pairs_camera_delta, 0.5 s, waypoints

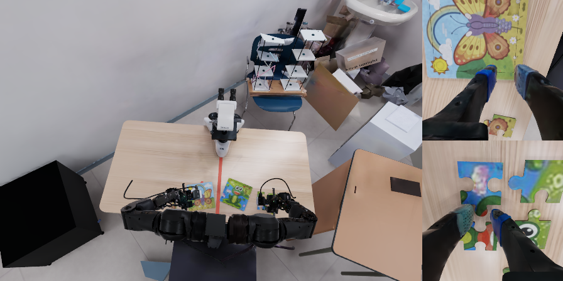R 308 365 1280, -22 42 88, 10 -89 45, 21. L -99 326 1232, 41 36 84, 16 87 -46, 19. Camera 1319, 1 -46 -89

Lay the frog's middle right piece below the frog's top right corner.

R: position x=-48 y=-30 z=-10 rotation rx=-0.6 ry=+3.6 rz=+5.6 grip=-1 | L: position x=-1 y=+0 z=+0 rotation rx=+0.1 ry=+0.3 rz=+0.1 grip=+1
